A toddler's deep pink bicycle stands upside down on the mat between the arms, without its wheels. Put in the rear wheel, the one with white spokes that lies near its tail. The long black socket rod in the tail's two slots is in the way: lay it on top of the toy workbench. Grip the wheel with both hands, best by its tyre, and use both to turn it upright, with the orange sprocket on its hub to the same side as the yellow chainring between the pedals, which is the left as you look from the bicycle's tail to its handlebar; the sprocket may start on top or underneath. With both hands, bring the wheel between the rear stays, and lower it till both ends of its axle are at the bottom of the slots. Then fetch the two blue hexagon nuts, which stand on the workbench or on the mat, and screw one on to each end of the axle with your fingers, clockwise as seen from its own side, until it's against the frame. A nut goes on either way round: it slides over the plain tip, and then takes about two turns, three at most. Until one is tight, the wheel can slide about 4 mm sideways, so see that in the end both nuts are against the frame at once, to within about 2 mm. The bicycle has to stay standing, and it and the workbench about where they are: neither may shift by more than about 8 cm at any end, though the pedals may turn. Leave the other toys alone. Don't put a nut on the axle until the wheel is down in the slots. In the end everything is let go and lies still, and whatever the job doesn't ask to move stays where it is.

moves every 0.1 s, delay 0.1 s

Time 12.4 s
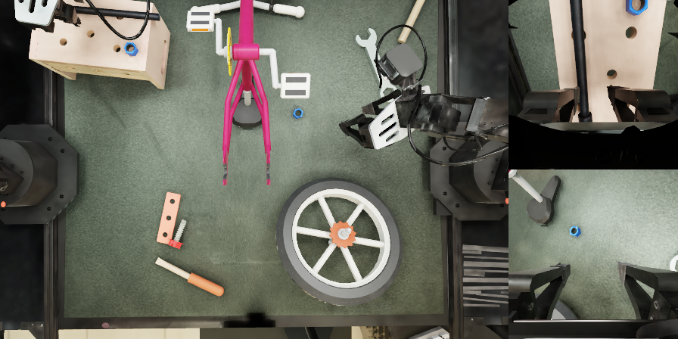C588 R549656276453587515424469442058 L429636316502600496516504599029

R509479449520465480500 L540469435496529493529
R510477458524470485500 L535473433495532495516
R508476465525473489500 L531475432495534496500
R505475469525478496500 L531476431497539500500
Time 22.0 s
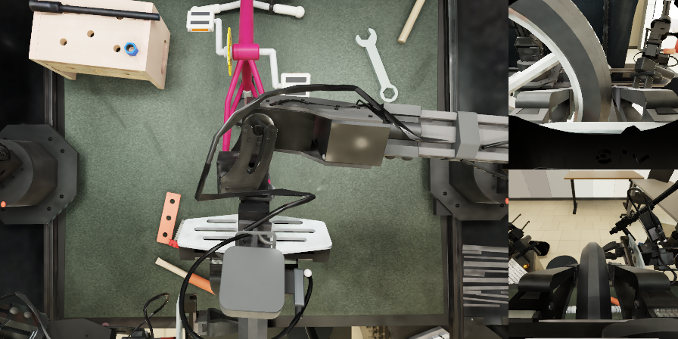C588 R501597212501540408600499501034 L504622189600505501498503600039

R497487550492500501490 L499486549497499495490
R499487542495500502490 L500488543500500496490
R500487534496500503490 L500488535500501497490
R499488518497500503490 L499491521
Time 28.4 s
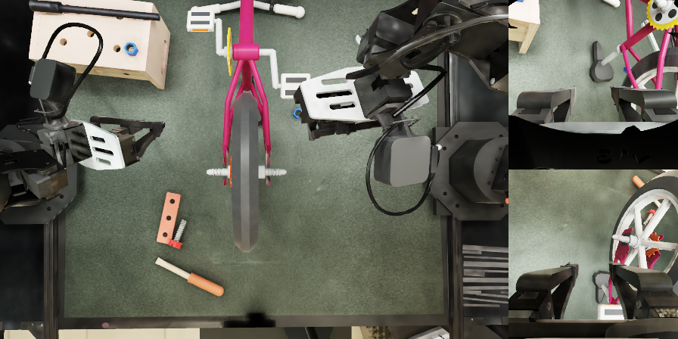C588 R527619266483594472595523520037 L461630273550574545415551511036

R528570516530488491500 L481502547479474521500
R521568526530483496500 L483502545477477521500
R515565534529479500500 L484501544474478520500
R509559539526474504500 L485501543472481517500
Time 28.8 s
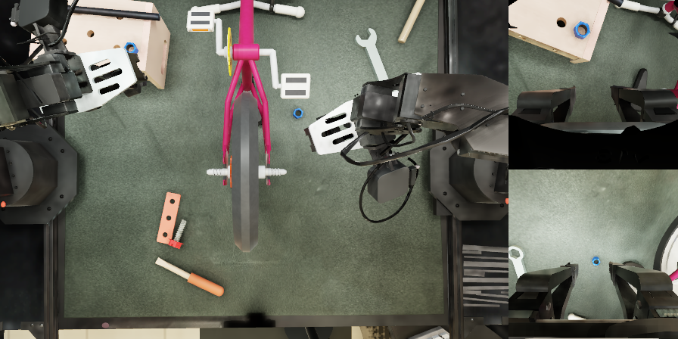C588 R535642273491599506592506540037 L453630289516593532407525473036

R505555540523471506500 L487500542472484513500
R503548528515478504500 L491508532478489507500
R505543518509486501500 L495515522485493503500
R505530507504492498500 L500513511493497501500
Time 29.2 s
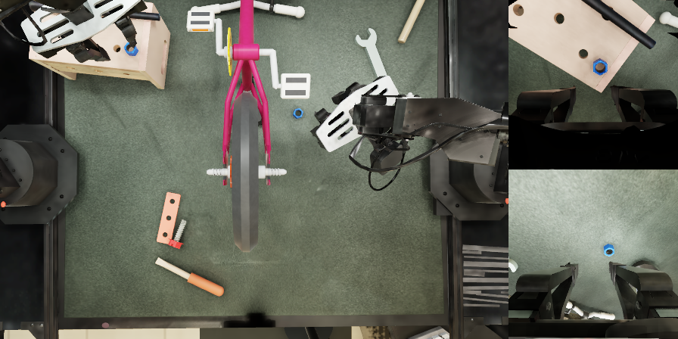C588 R535658284478594525577501564037 L449631301498600503412500452036

R505518502502495497500 L501506506497499500500
R506511501501498497500 L501501504
R506510501500498497500 L501501504
R506509501500498497500 L501501504
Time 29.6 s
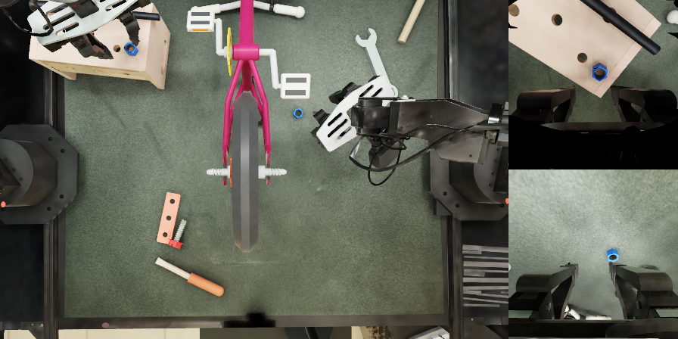C588 R535662285476593526574500567037 L449634302498600498413497452036

R505509501500498497500 L501501504
R505507500 L500500503
R503504500 L500500502
R501502501
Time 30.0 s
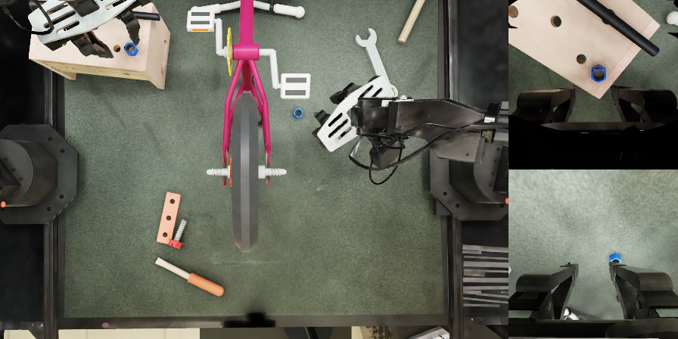C588 R536664285477594526573499568037 L449634303498600498413497451036

hold
hold
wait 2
R490502498 L501506503
R480505496 L501511506
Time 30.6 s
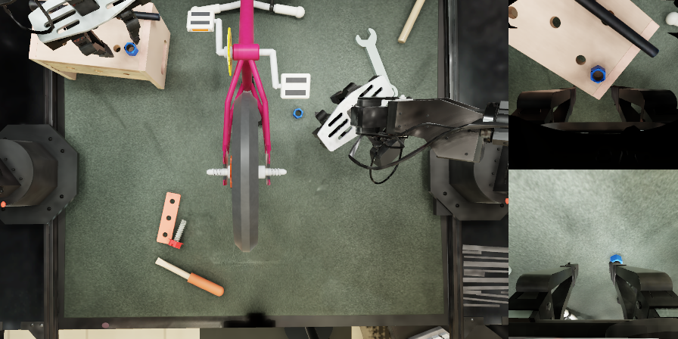C588 R537665285478594526573498568037 L449634303498600498413497451036

R469508494 L501517505
R463509492 L500521502
R472512495 L498521500
R480514499 L497519499
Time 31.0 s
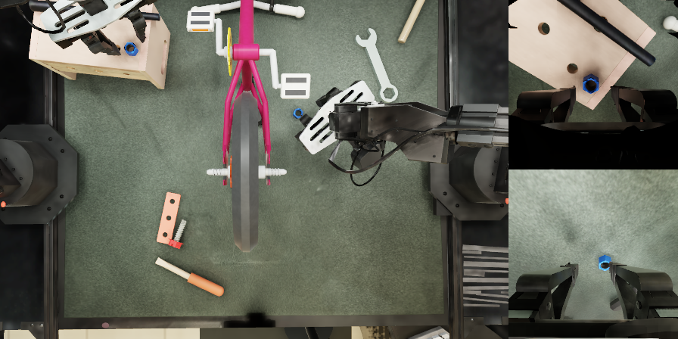C588 R529670284480595525573497568037 L450639306499600499413499451036

R487513500 L497513498
R490511500 L497507497
R492504500 L497504497
R493499500 L497503496
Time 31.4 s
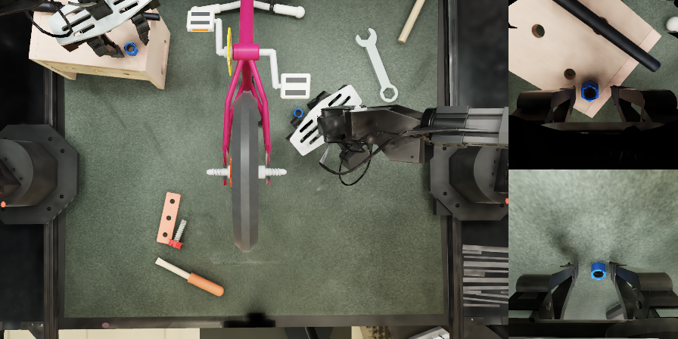C588 R526675284479594526573497569036 L450642306499600499413499451036

R495498500501500501494 L497503497499500501494
R495498500501500501494 L498503497499500501494
R496498499500500501487 L498502498500500501487
R497498499500500501487 L499501498500500501487
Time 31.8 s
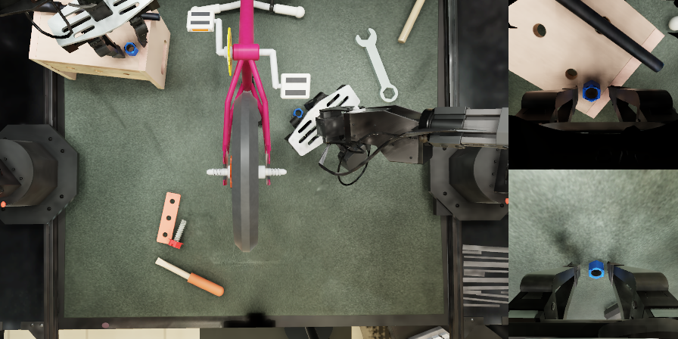C588 R526675284478594526572498569030 L449643306498600499413498451029

R497498499500500500487 L500500498500500500487
R497498500500500500488 L500500499500500500488
R498499500500500501489 L500500499500500500489
R498498499500500501494 L500500499500500500494
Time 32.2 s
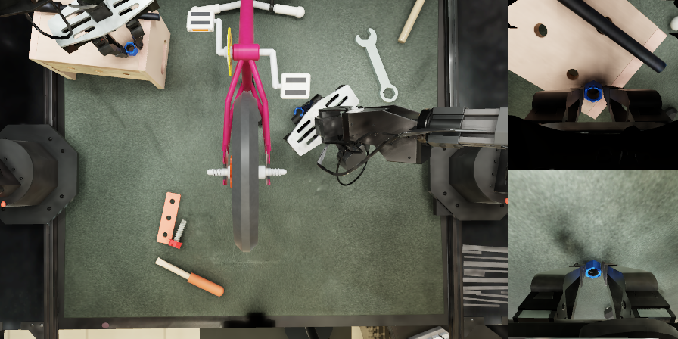C588 R525675284479594526573498569019 L449643305498600499413497451019

R499499500500500500494 L500500499500500500494
R500499500500500500494 L500500499500500500494
R499499500500500500504 L500500500500500500504
R499498500
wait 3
R505491498 L502488497501499499500
R510482497 L504476495502498497500
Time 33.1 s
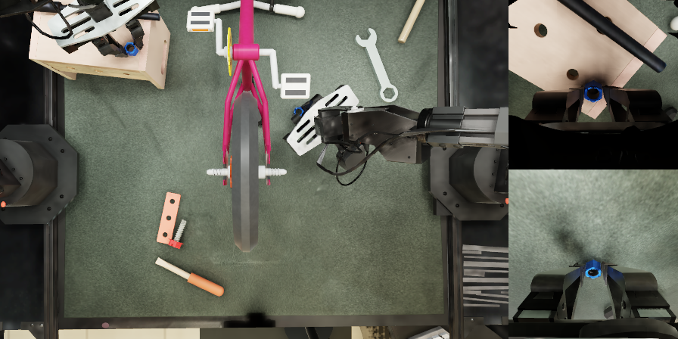C588 R525675284479594526573498568019 L449643305498600499413497451019

R521483496 L517482481506493487500
R534492493 L531492468510488476500
R533503493 L535502458509486470500
R528511494 L533506454506486467500
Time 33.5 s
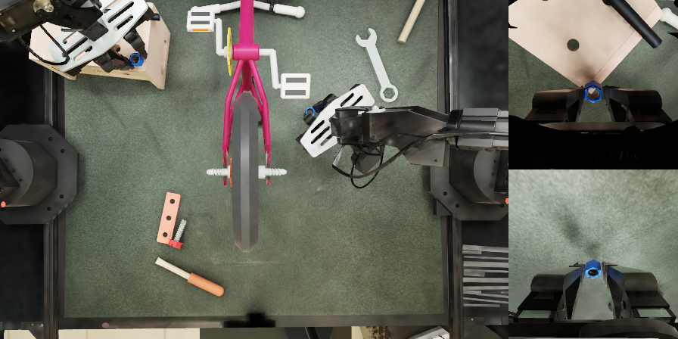C588 R531670283478594526573498568019 L455639298514599507420515441019

R519515496 L527506457501484466500
R513516498 L523507457498484466500
R509512498 L520505461494485467500
R508509498 L519503462491487467500
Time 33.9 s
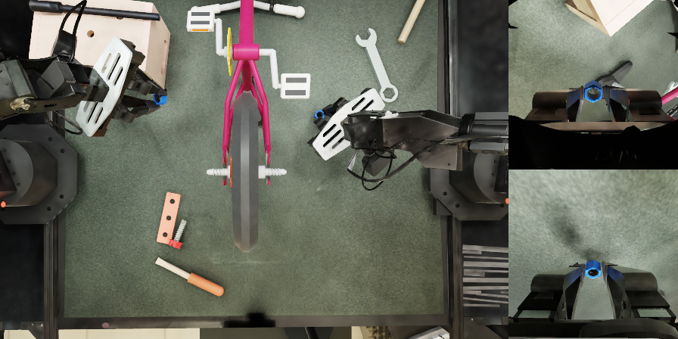C588 R536673282477594526573499569019 L463642282549586516447544427019

R508508498500500498514 L517500468489488467500
R507507498499500498513 L516499471487488468500
R507507498499500498509 L516495476486490470500
R508507499 L515493478485492471500
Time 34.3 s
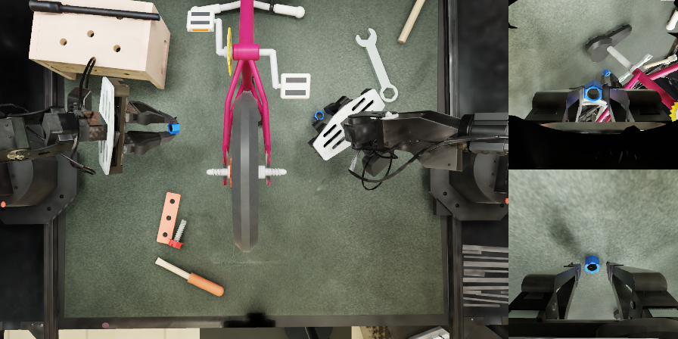C588 R536673282476594526573499569030 L469642271577562516480548414019

R506505499496500494500 L514490478485496472500
R504503500492500491500 L512489478486499474500
R500499502487501488500 L509486477485501475500
R497498504483503487500 L507484476484503475500
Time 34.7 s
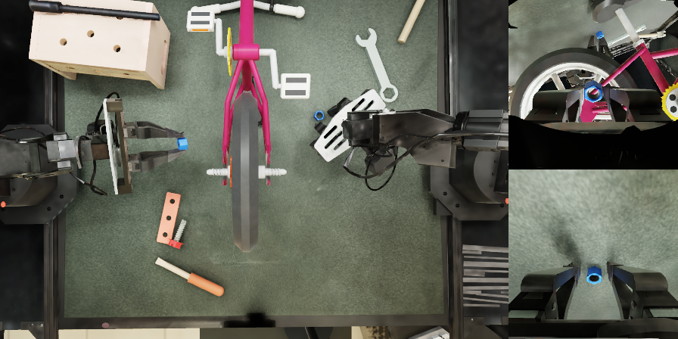C588 R538675281485597520570496571031 L473638264593535513500533406019

R497499503484504487500 L503482474482505475500
R496499503486503489500 L500481472482507476500
R497499502492502494500 L509486480487506483500
R497498502496502498500 L519491487492504490500
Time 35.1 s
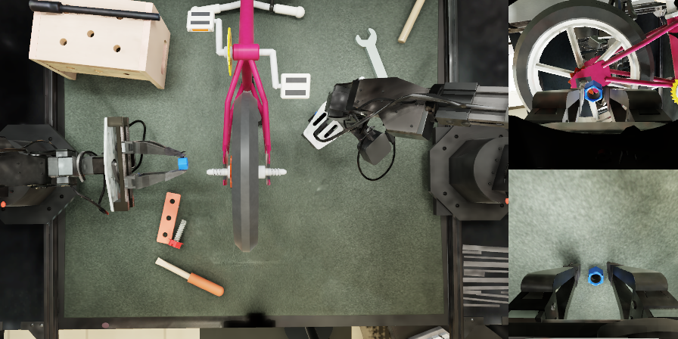C588 R539676281501600504571497570031 L474632255600508503502512401019

R497498502 L517496496496501495500
R497498502 L510496498498501497500
R497498502500501501494 L505497500
R497498502500501501494 L504497501
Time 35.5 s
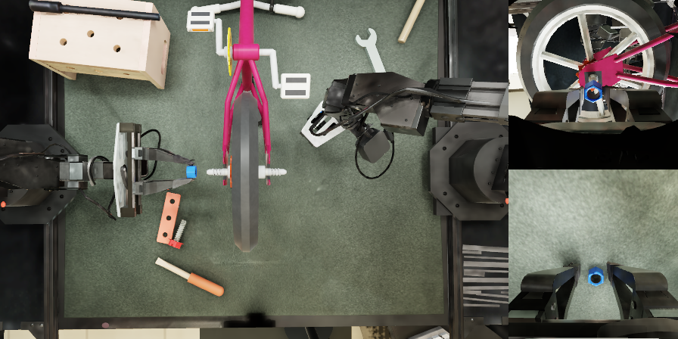C588 R539676281503600501572497570030 L478631253600503499499507400019

R497498503500500501487 L504498502
R497498502500500501487 L504498503
R498499501500500501488 L503499502
R499499500500500500489 L501499502
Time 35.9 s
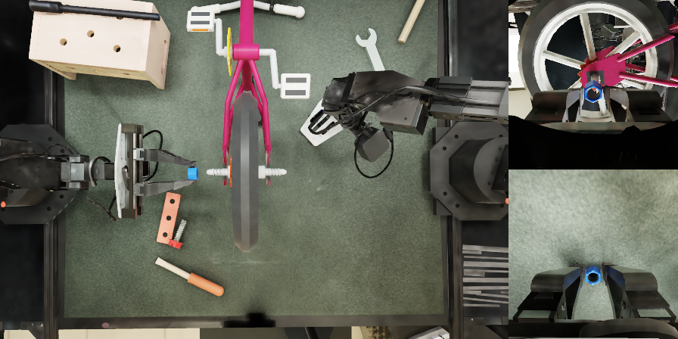C588 R538676281502600501572498569019 L478630252600502499498507400019

R499499500500500500494
R500500500500500500494 L501500502
R500500500500500500494
R500500500500500500504
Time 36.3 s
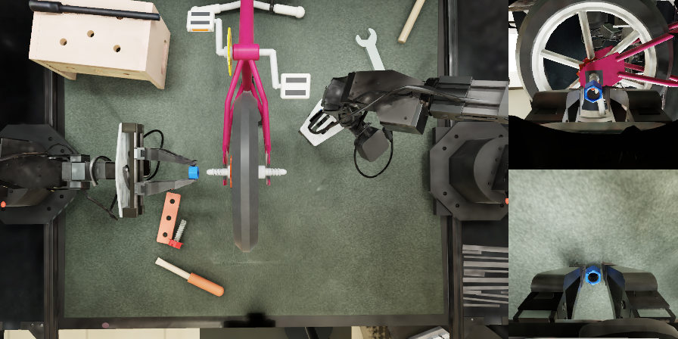C588 R538675281502600501572498569019 L479630253600502499499507400019

hold
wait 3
R500500500500500500514
R500500500500500500512
R500500500500500500507
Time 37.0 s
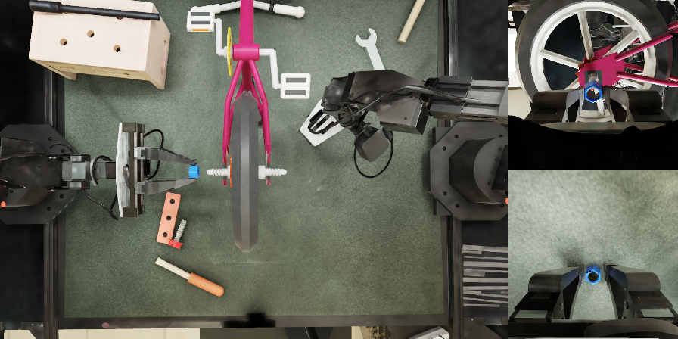C588 R538675281502600501572498569026 L479630253600502499499507400019

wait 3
R498500502
R496499504
R496500505
R496500505
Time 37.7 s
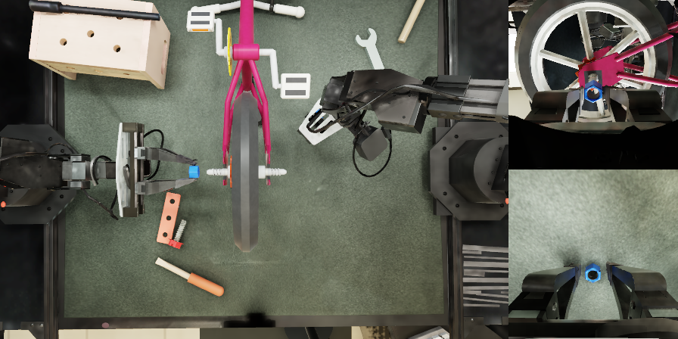C588 R537675282502600501572498569030 L479630253600502499499507400019

R497500504
R498499502
R499499501500500500494
R500499501500500500494
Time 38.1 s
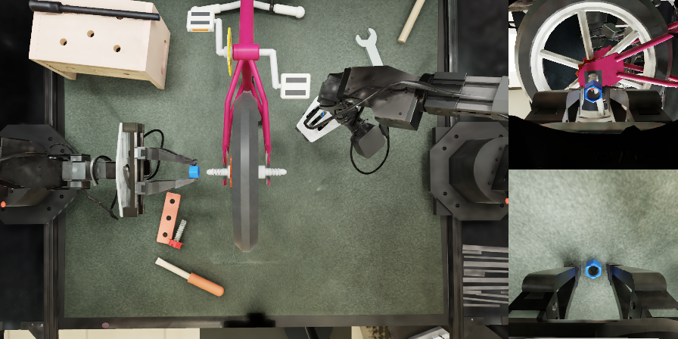C588 R536676283502600501572498569029 L479630253600502499499507400019

R500499500500500500487
R500499500500500500487
R500499500500500500488
R499499501500500500489
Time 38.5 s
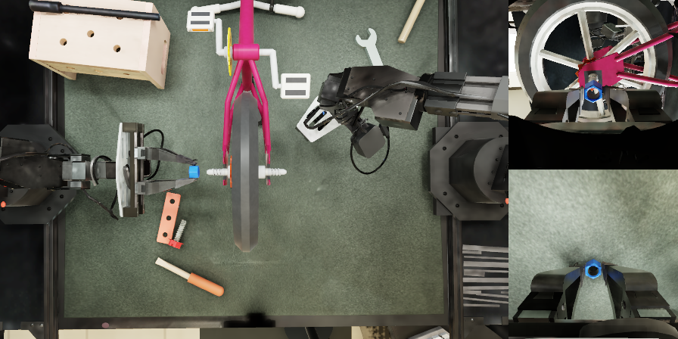C588 R536676283502600501572498569019 L479630253600502499499507400019

R499499500500500501494
R500500500500500500494
R500501500500500500494
R500500500500500500504
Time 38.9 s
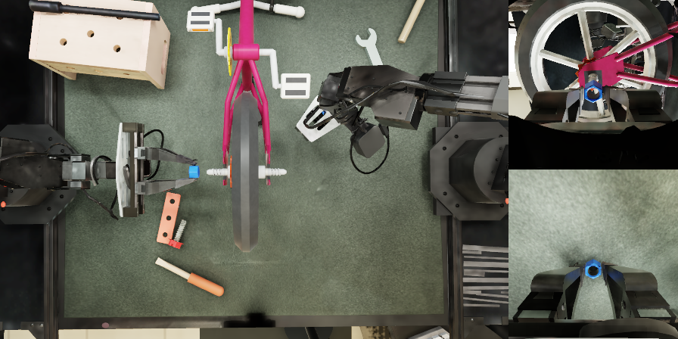C588 R536675283502600501572498569019 L479630253600502499499507400019

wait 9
R500487500501499503500
R499474500502498505500
R497476499506493517500
R497486497509489526500
R496491494512488531500
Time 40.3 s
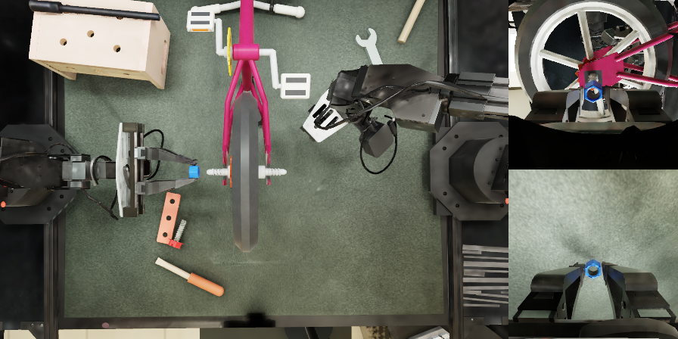C588 R535669283489599505568504573019 L479630253600502499499507400019

R496490493513488532500
R494485488513489532500
R492481484513490533500
R487475476512489533500
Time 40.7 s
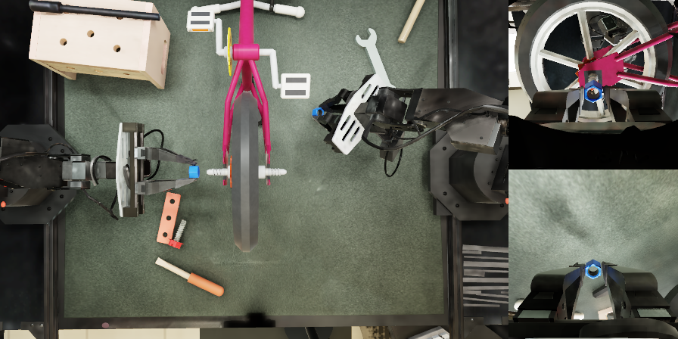C588 R533665281450585515554517583019 L479630253600502499499507400019

R484471471511488533500
R483466465511487533500
R484463462510487533500
R487460460511486533500
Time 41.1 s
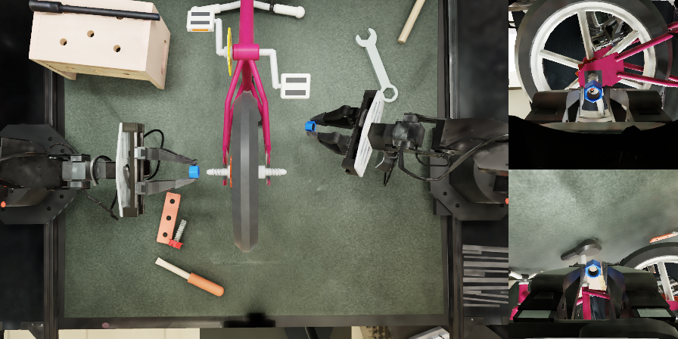C588 R526653272418556515532523592019 L479630253600502499499507400019

R491458458512486532500
R497458459512488531500
R501458460511489531500
R493471472508492522500
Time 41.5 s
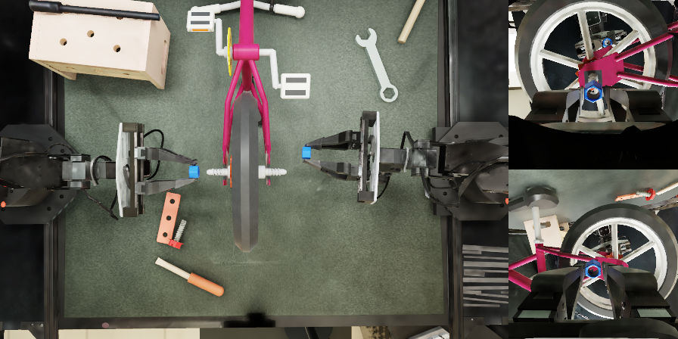C588 R522636258401516505508518598019 L479630253600502499499507400019

R485484483505495513500
R486494492503498506500
R493497494501499503500
R498499495
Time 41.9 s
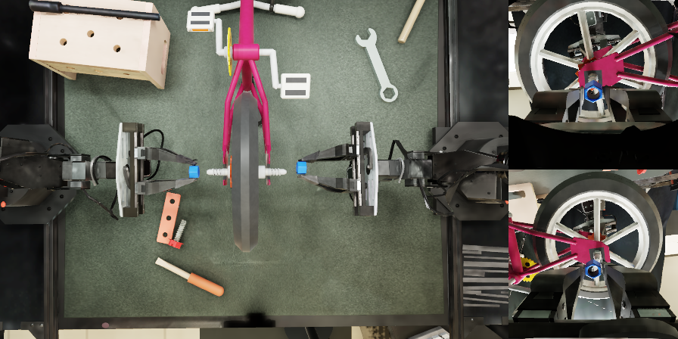C588 R519631253400501501501514599019 L479630253600502499499507400019

R499499496
R499499496
R499499496
R499500497
